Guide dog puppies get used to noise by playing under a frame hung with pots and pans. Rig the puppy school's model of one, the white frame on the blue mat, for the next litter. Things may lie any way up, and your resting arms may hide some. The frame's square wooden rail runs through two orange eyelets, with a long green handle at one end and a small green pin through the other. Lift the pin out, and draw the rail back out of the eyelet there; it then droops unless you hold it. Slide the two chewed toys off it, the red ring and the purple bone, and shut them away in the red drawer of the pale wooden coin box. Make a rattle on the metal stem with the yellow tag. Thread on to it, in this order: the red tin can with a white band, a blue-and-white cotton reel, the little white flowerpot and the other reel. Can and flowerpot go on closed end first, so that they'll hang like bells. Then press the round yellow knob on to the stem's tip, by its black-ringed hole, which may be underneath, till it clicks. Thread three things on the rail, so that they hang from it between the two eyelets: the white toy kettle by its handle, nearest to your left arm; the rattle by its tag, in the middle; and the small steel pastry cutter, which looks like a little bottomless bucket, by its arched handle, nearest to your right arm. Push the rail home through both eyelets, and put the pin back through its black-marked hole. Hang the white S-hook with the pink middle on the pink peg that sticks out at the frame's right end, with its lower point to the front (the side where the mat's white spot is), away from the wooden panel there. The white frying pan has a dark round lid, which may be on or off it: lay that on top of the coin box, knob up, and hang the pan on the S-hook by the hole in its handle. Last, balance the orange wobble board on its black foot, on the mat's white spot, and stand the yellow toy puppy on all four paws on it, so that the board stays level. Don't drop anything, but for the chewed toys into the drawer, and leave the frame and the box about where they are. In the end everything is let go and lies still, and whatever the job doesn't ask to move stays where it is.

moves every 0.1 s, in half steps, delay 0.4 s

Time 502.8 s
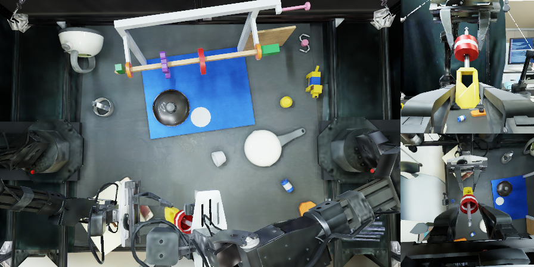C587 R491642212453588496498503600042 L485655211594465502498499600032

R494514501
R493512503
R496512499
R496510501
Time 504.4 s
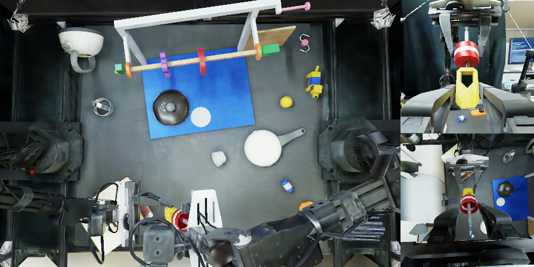C587 R490645212454589497498503600042 L485655211594465502498499600032

hold
R498504500
R498506502
R498506502
R498504502
hold
hold
R500502502500502500519
R500500502500502500519
R500502500500500500513
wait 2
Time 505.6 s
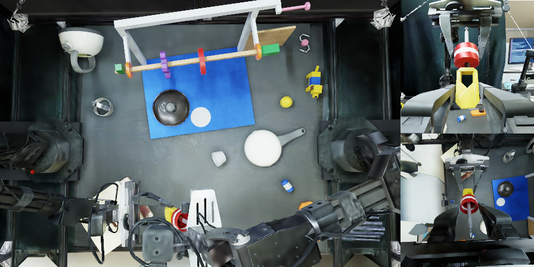C587 R490646212454589497498502600046 L485655211594465502498499600032

hold
hold
R529470496
R557440494
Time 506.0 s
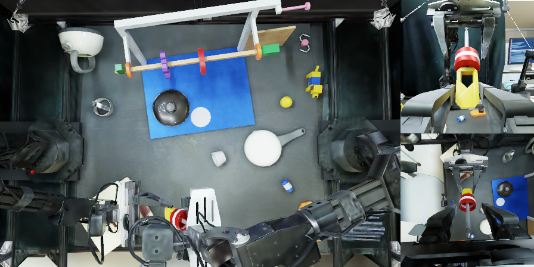C587 R490646213454589497498502600059 L485655211594465501498499600032

R579444493
R592466483499496504500
R584490481
R564514469504492499500
R551536456507488495500
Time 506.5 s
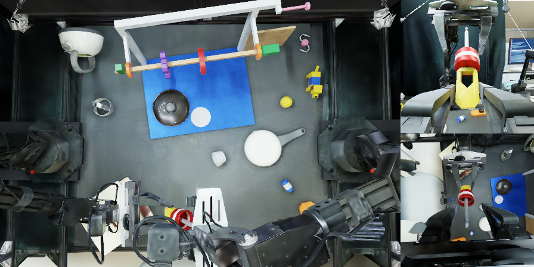C587 R496641213455589498499502600059 L485655211594465502498499600032

R542546448508486493500
R530550447506486493495
R520554445506484493495
R514560444506484493500
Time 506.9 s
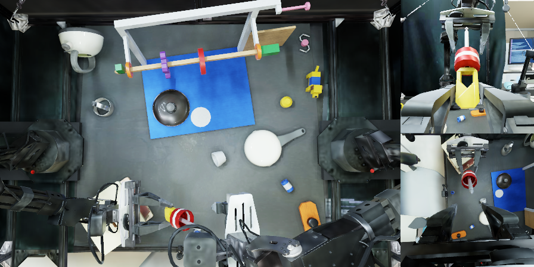C587 R508644210456590498495499600059 L485655211594465502498499600032

R509548457506488493500
R505552460504488493500
R501562457504486491500
R500566451504484491500
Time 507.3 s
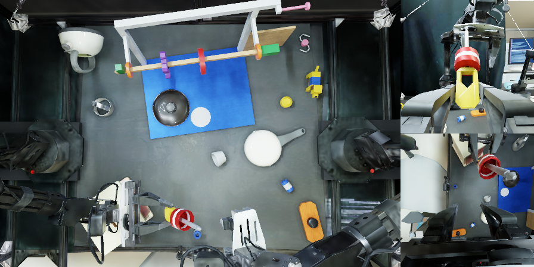C587 R512652201460592498487497599055 L485655211594465502498499600032

R495570448504482491500
R488572450504480491500
R487564458504482491500
R481564467502484490500
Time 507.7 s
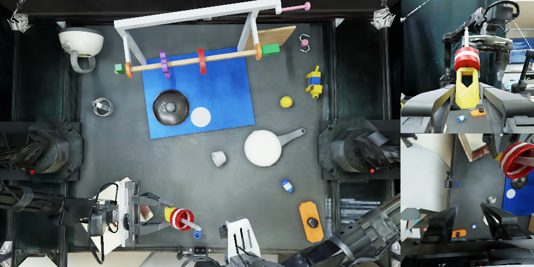C587 R512662195464593497480495598055 L485655211594465502498499600032

R473564474502486492500
R472564479502488490500
R466566486500486490500
R463562492498486491500
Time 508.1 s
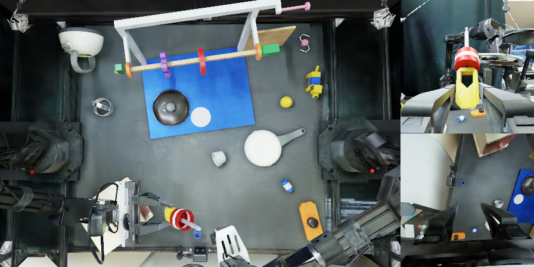C587 R510675189470595497470494595055 L485655211594465502498499600032

R463558492497488493500
R473534494499492496500
R477528491497492495500
R477524491497492497500
